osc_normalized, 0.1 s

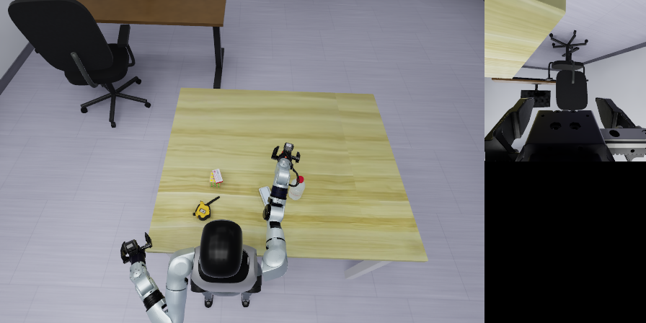R 499 -211 208, 87 -24 -44, 27 96 0, 80. L 96 382 102, 81 45 -38, -49 87 -2, 80. Camera -177 -43 1160, 53 2 -84, 7 -100 2

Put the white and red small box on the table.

[0.000, 0.000, 0.000, 0.000, 0.000, 0.000, -1.00, 0.151, -0.076, 0.017, 0.007, -0.004, -0.068, -1.00]
